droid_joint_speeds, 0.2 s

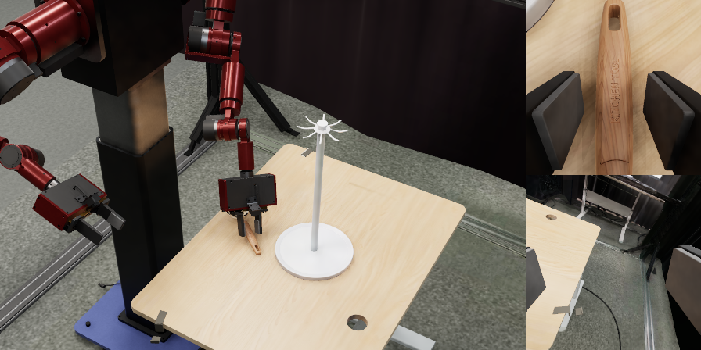R joints 51 -91 78 117 -51 -14 -155, 286 -438 299, 93 0 -36, 13 -94 33, 78. L joints -102 -123 141 -28 20 32 -35, 401 -34 27, 31 -42 -85, -59 -79 17, 38. Camera 1204 -1306 1439, -40 67 -63, 86 51 0

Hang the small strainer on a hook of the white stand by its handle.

[0.00, 0.00, 0.00, 0.00, 0.00, 0.00, 0.00, 0.01, -0.13, -0.10, -0.03, 0.39, 0.11, -0.23, -0.17, 0.52]
